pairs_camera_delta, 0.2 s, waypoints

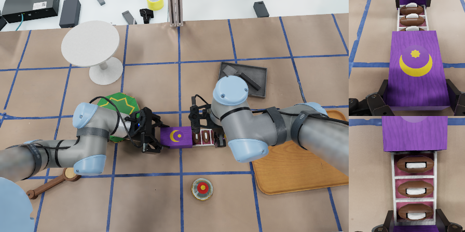R 147 67 794, 5 42 91, -3 -91 42, 56. L -26 77 808, 74 26 62, 2 91 -41, 71. Camera 796, -5 -41 -91

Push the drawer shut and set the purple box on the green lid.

R: position x=+27 y=-13 z=-25 rotation rx=+0.1 ry=-9.8 rz=+4.5 grip=-30 | L: position x=+0 y=+0 z=+1 rotation rx=+0.1 ry=+0.2 rz=+0.2 grip=-19
